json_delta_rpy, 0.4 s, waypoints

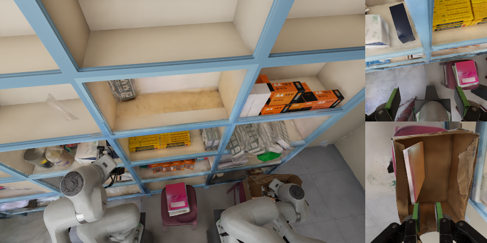R 157 -618 -123, 18 -14 -97, 98 -2 19, 28. L 213 320 282, 45 1 -89, -1 -100 -2, 88. Camera -108 5 1156, 55 -3 -83, -4 -100 1

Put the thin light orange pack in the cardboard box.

{"right": {"position": {"x": -0.6, "y": -2.5, "z": -1.0}, "rotation": {"roll": -0.1, "pitch": 0.0, "yaw": -0.1}}, "left": {"position": {"x": 0.1, "y": -0.1, "z": 0.0}, "rotation": {"roll": 0.0, "pitch": 0.0, "yaw": -0.1}}}
